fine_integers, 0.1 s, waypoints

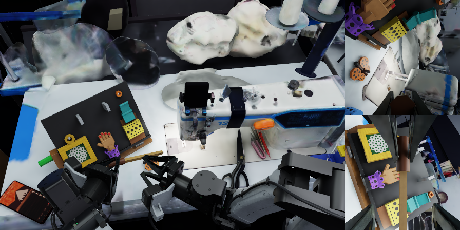R 224 135 145, 62 78 -8, 35 -19 92, 56. L 241 216 157, 83 -39 -40, 34 -21 92, 17. Camera -95 109 820, 58 -7 -81, -13 -99 0
22383,13535,14492,11189,18704,20011,5625,24090,21629,15659,17664,10688,7467,1664

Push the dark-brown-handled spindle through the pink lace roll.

22505,12940,14198,11740,18945,19381,7646,24141,21719,15621,17669,10769,7357,162
